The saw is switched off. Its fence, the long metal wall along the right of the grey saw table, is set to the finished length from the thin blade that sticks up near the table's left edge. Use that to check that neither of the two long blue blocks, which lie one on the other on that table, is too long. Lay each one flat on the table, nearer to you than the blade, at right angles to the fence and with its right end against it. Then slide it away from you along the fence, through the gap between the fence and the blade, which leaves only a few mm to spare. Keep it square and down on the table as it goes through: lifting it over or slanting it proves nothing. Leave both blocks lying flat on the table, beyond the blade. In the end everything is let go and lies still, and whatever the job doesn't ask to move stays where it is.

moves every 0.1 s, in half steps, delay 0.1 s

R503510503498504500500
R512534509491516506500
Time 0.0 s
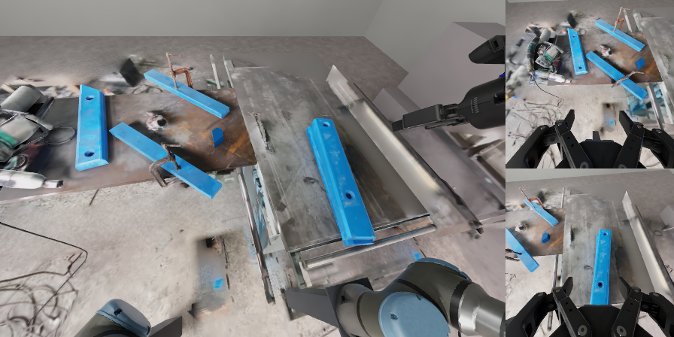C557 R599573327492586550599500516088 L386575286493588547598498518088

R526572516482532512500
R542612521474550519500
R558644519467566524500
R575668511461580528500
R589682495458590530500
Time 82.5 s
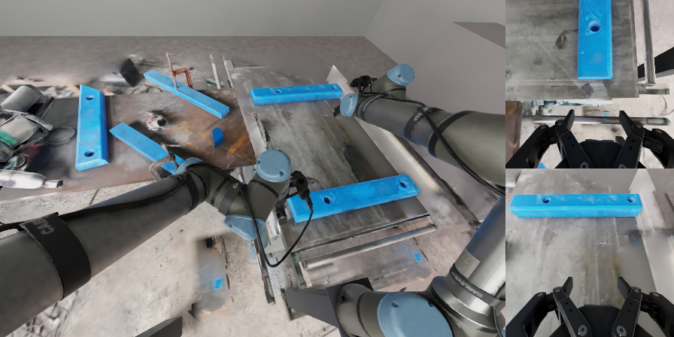C557 R629648424493590542598497522088 L538660307525597505523500403088

R541506266478500495500
R537514263478500495500
R531524265479500497500
R525532268479500497500
R519538278481500498500
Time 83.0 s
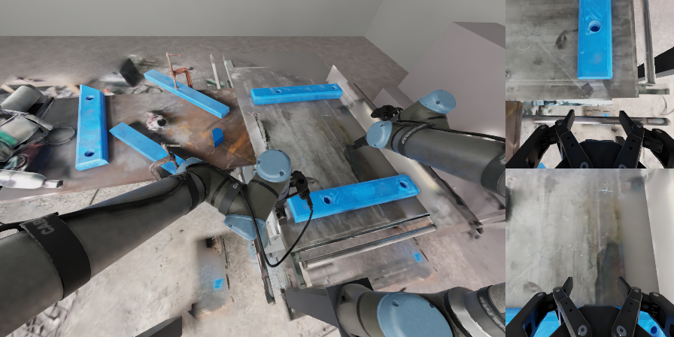C557 R638650371496597526597498522088 L538660307525597505523500403088

R514542291481500498500
R510544309483498498500
R507544330485498497500
R504540353487498499500
R503534382490500500500
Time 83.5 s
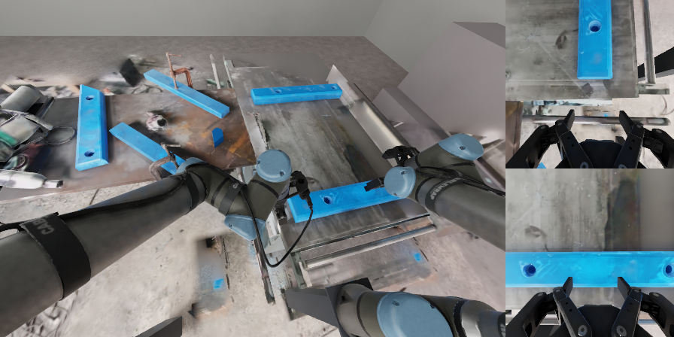C557 R640659327498599513597499523088 L538660307525597505523500403088

R502528413492500500500
R500518447
R501510477
R500504492
hold
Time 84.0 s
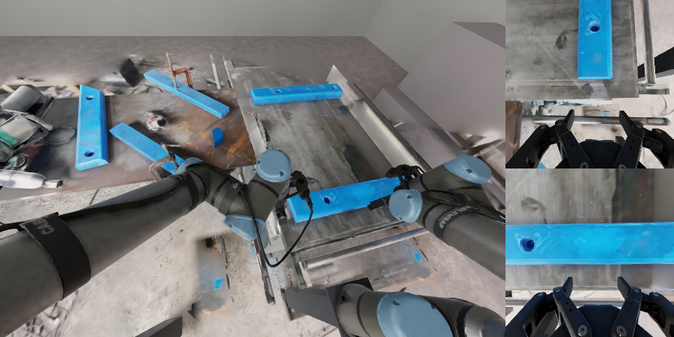C557 R641663312498600509597500523088 L538660307525597505523500403088

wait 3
R500512502
R499524504
R499534504
R499534504
R499528504
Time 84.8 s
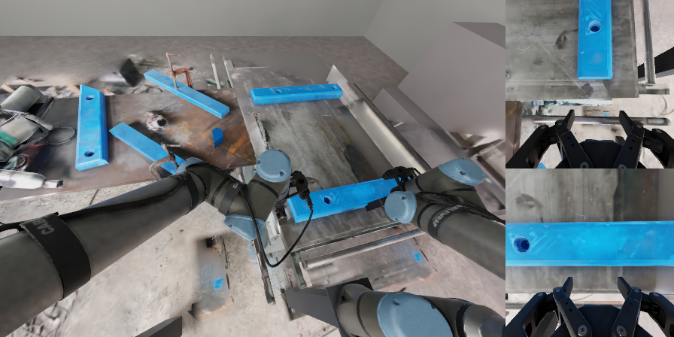C557 R641668313498600509597500523088 L538660307525597505523500403088

R499526502
R498528500
R498534500
R499536502
R499530502
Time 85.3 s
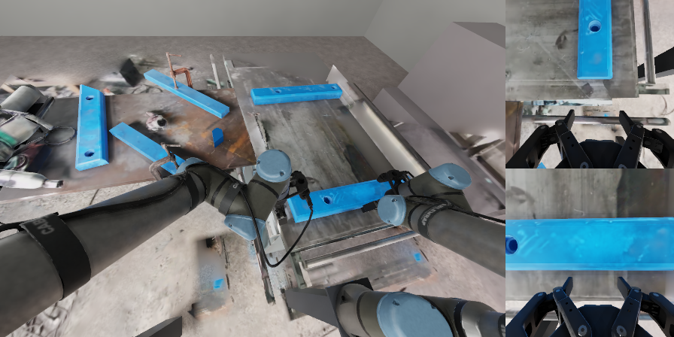C557 R640674314498600509597500523088 L538660307525597505523500403088

R499524502
R499516502
R499512504
R497506507
R498504509
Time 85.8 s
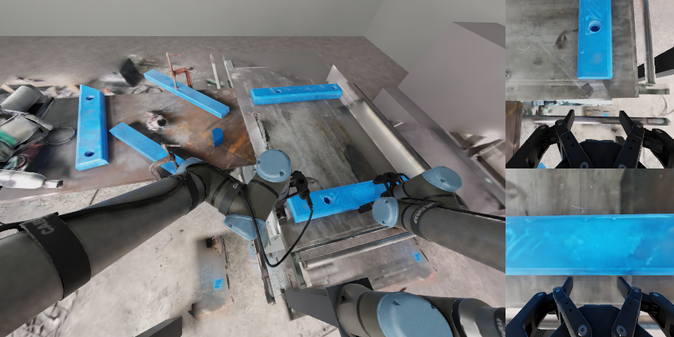C557 R640678314498600508597500523088 L538660307525597505523500403088

R496500511
R496500511
R497500513
R497500515
R498498517
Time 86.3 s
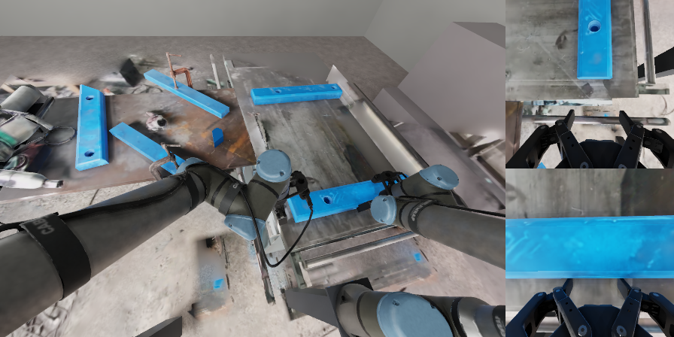C557 R640679316498600508597500523088 L538660307525597505523500403088

R496498519
R496498519
R497500523
R498498525
R497500530
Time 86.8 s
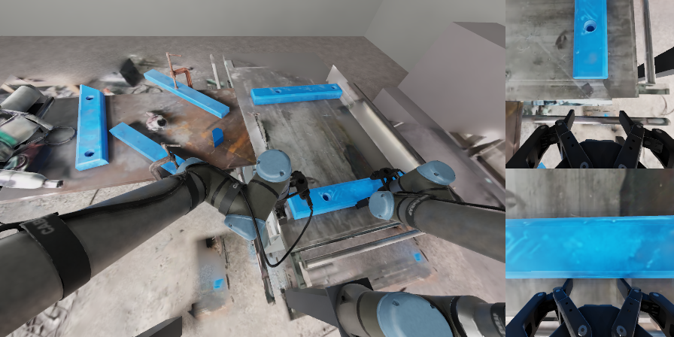C557 R640679320498600508597500523088 L538660307525597505523500403088

R495498530
R493500532
R493498532
R495500532
R495498532
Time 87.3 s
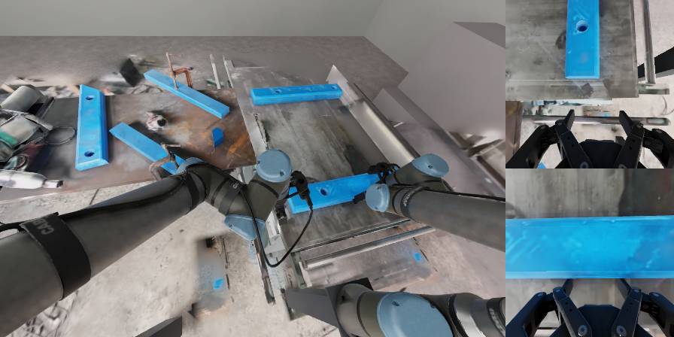C557 R639679326498600508597500523088 L538660307525597505523500403088

R495500532
R493498532
R495500530
R495498532
R495500532
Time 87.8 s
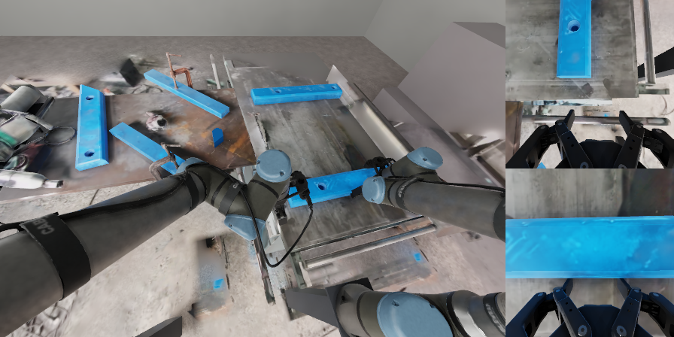C557 R638679332498600508597500523088 L538660307525597505523500403088

R493498532
R495500532
R495500532
R495500532502500501500
R493500530
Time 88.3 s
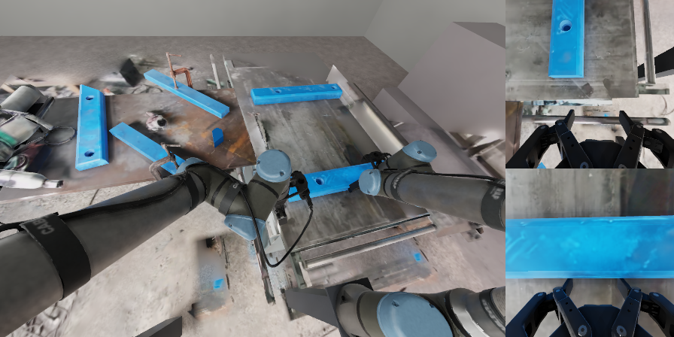C557 R637679339498600508597500523088 L538660307525597505523500403088

R493498532504500501500
R494498534
R496498534504500501500
R496500534
R495500532504500501500
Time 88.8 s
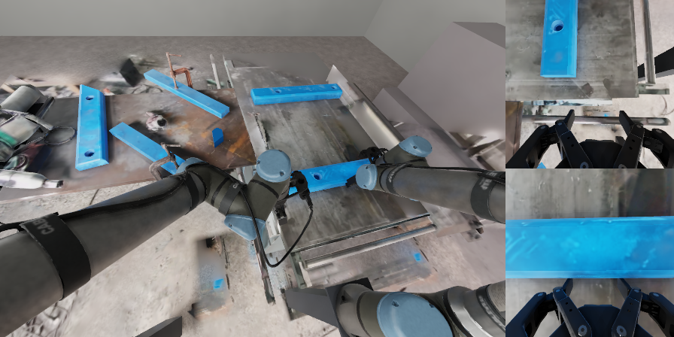C557 R636679345497599510597500523088 L538660307525597505523500403088

R495500532
R493500532504500501500
R494498534
R493500532
R493498532504500501500
